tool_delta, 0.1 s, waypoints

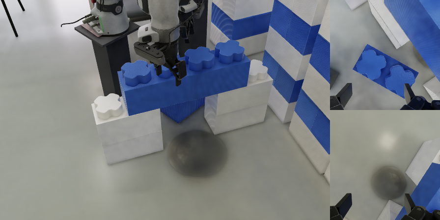R -21 729 918, 1 100 0, -73 0 69, 88. L 86 912 1481, 19 98 -7, -30 -1 -95, 88. Camera 1367, -3 69 72, 100 5 0

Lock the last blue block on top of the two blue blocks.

R501497504500501499499 L464487600503492486499
